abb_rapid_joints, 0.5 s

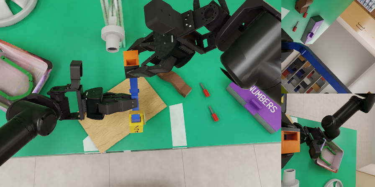R joints -72 -33 56 -98 -39 53 61, 495 9 370, -2 76 -65, 100 4 1, 44. L joints -54 38 -89 -68 95 9 -58, 467 16 160, 1 -100 0, -71 -1 70, 12. Camera 207 4 978, 33 -1 -94, -4 -100 0
T_ROB_R: MoveAbsJ [-72.2,-33.4,56.3,-98.1,-38.8,53.4,60.9], vmax, fine, tool0;
T_ROB_R: g_MoveTo 43.8;
T_ROB_L: MoveAbsJ [-54.4,37.5,-89.0,-68.4,95.1,9.2,-58.0], vmax, fine, tool0;
T_ROB_L: g_MoveTo 12.1;

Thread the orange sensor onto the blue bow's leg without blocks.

T_ROB_R: MoveAbsJ [-70.5,-33.8,56.8,-98.3,-38.3,52.1,60.2], vmax, fine, tool0;
T_ROB_R: g_MoveTo 30.6;
T_ROB_L: g_MoveTo 0.0;
